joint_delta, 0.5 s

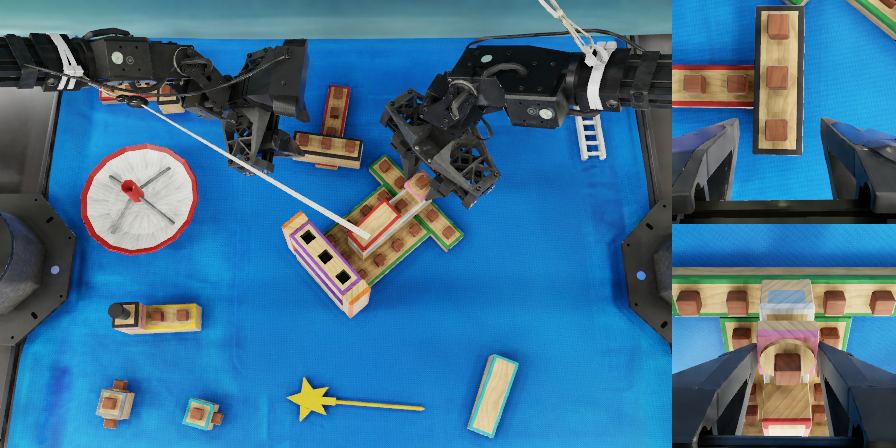R joints -22 10 20 13 57 109, 107 -97 79, -13 12 -98, -75 -66 2, 30. L joints 32 8 33 129 -26 -98, 173 60 79, -2 -60 -80, -99 11 -6, 44. Camera -174 -5 791, 30 2 -95, 2 -100 -2

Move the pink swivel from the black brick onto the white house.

R506513508484485499470 L500500500500500500501
